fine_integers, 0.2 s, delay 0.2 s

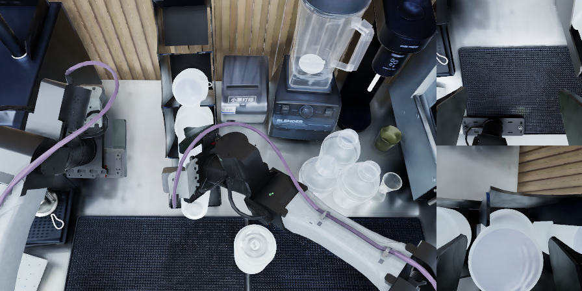R 340 89 243, 44 82 -37, 60 4 80, 80. L 271 250 313, 50 -1 -87, -1 -100 0, 87. Camera -3 4 948, 45 3 -89, 3 -100 -2
34011,8883,24348,-12751,-22465,-17422,7975,27141,24995,31257,30321,-175,8038,8700

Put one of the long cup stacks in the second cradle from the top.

34119,8798,24163,-12949,-22439,-17444,7948,27137,24996,31258,30321,-173,8037,8700
